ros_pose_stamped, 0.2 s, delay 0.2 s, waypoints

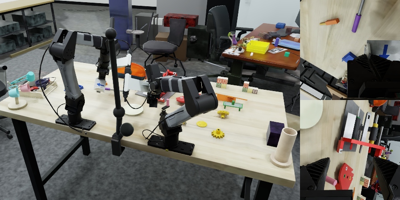R 242 -74 127, 77 36 -53, 51 14 85, 93. L 312 267 113, 30 36 -88, -86 -29 -41, 4. Camera -879 -484 740, 81 31 -49, 36 -93 0
right_pose: {position: {x: 0.2416, y: -0.0740, z: 0.1272}, orientation: {x: 0.503, y: 0.714, z: 0.421, w: 0.244}}
right_gripper: {position: 0.0934}
left_pose: {position: {x: 0.3121, y: 0.2665, z: 0.1133}, orientation: {x: -0.804, y: 0.544, z: -0.024, w: 0.241}}
left_gripper: {position: 0.0039}

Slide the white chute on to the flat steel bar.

right_pose: {position: {x: 0.2420, y: -0.0737, z: 0.1275}, orientation: {x: 0.504, y: 0.713, z: 0.422, w: 0.244}}
left_pose: {position: {x: 0.3691, y: 0.2331, z: 0.1203}, orientation: {x: -0.909, y: 0.332, z: -0.209, w: 0.144}}
left_gripper: {position: 0.0000}
